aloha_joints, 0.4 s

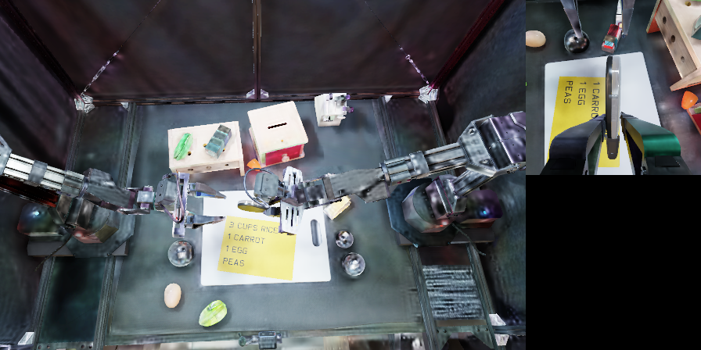R joints 7 -1 20 -16 38 25, -23 -8 184, 10 57 -82, 99 -15 2, 13. L joints -5 -19 68 -5 -40 4, -21 102 197, -5 -98 -18, 100 -5 0, 46. Camera -274 16 972, 40 -2 -92, -3 -100 1
[-0.090, -0.331, 1.195, -0.079, -0.691, 0.062, 0.73, 0.116, -0.025, 0.341, -0.281, 0.656, 0.432, 0.21]

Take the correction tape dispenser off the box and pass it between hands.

[-0.090, -0.331, 1.195, -0.079, -0.691, 0.062, 0.72, 0.091, -0.012, 0.324, -0.143, 0.630, 0.226, 0.00]
